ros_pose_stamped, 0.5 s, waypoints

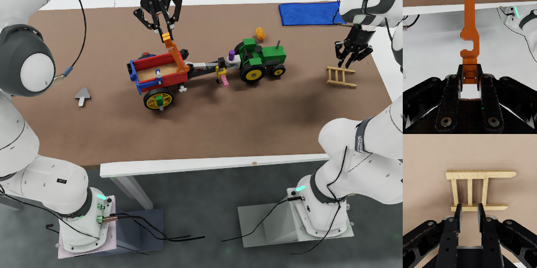R 454 -583 74, -18 4 -98, -24 -97 0, 25. L 337 77 363, -74 -24 -63, 13 -97 21, 21. Camera -235 17 914, 44 -3 -90, -6 -100 0
right_pose: {position: {x: 0.4544, y: -0.5832, z: 0.0740}, orientation: {x: -0.989, y: 0.120, z: 0.090, w: 0.009}}
right_gripper: {position: 0.0252}
left_pose: {position: {x: 0.3367, y: 0.0772, z: 0.3626}, orientation: {x: 0.903, y: 0.014, z: -0.410, w: 0.124}}
left_gripper: {position: 0.0207}

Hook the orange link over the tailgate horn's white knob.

right_pose: {position: {x: 0.4545, y: -0.5831, z: 0.0739}, orientation: {x: -0.989, y: 0.120, z: 0.090, w: 0.009}}
right_gripper: {position: 0.0258}
left_pose: {position: {x: 0.3443, y: 0.0437, z: 0.2537}, orientation: {x: 0.859, y: 0.103, z: -0.497, w: 0.068}}
left_gripper: {position: 0.0004}
